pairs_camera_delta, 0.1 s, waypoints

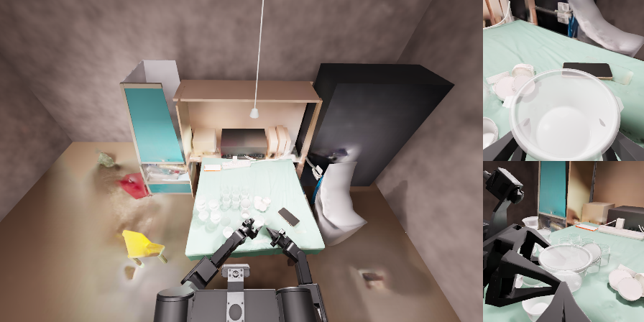R 160 411 1160, -71 -53 47, 71 -50 49, 0. L 99 399 1215, 69 -24 68, 68 52 -51, 58. Camera 1305, 2 -69 -72

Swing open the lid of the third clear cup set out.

R: position x=-5 y=+0 z=+3 rotation rx=-0.4 ry=-0.6 rz=-0.1 | L: position x=+4 y=+1 z=-2 rotation rx=+0.3 ry=-0.4 rz=-0.3 grip=-2
